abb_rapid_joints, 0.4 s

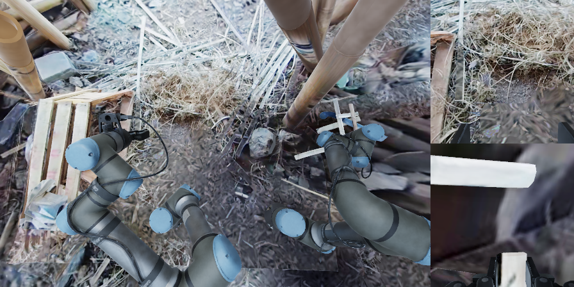R joints -116 -105 -117 -47 90 49, 398 -650 63, 1 -4 -100, -96 -26 0, 30. L joints -45 -53 -108 -85 71 40, 377 369 442, 51 2 -86, 1 -100 -1, 87. Camera 144 13 1141, 25 4 -97, 1 -100 -4
T_ROB_R: MoveAbsJ [-115.8,-104.6,-116.5,-47.5,89.7,48.8], vmax, fine, tool0;
T_ROB_R: g_MoveTo 29.8;
T_ROB_L: MoveAbsJ [-44.9,-53.3,-108.1,-85.4,71.1,40.2], vmax, fine, tool0;
T_ROB_L: g_MoveTo 87.3;

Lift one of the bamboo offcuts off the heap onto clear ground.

T_ROB_R: MoveAbsJ [-115.8,-107.2,-118.1,-43.3,89.7,48.8], vmax, fine, tool0;
T_ROB_R: g_MoveTo 45.1;
